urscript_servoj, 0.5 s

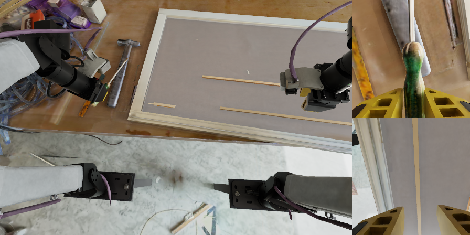R joints -18 89 72 -74 0 -102, 251 -330 127, -1 1 -100, 100 -10 -1, 32. L joints 10 85 56 -53 8 31, 275 277 79, 16 -10 -98, -37 -93 4, 19. Camera 27 -8 545, 35 6 -93, 5 -100 -4
servoj([-0.3087, 1.5462, 1.2518, -1.2861, -0.0026, -1.7803]) # right
rq_move(169) # right
servoj([0.1803, 1.4854, 0.9856, -0.9270, 0.1309, 0.5476]) # left
rq_move(205) # left

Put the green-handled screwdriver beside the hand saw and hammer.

servoj([0.3003, 1.4799, 0.8206, -0.7057, 0.0941, 0.4148]) # left
rq_move(255) # left
